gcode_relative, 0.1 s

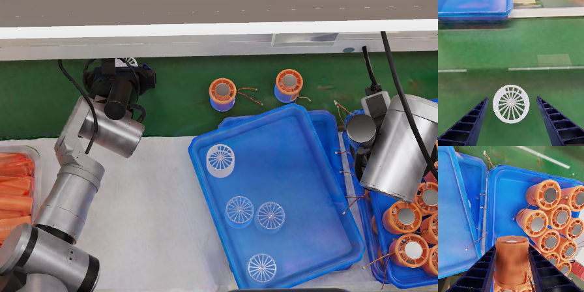R 360 -276 228, 21 -25 -94, 22 -93 29, 47. L 635 220 48, 75 0 -66, 0 -100 0, 77. Camera 141 29 1126, 28 -1 -96, -2 -100 0

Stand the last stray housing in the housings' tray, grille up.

T1 G91 G1 X4.1 Y-0.9 Z0.1 A-2.3 B1.7 C6.6 S33.9
T2 G91 G1 X0.7 Y0.6 Z-3.1 A0.0 B0.0 C0.0 S73.7
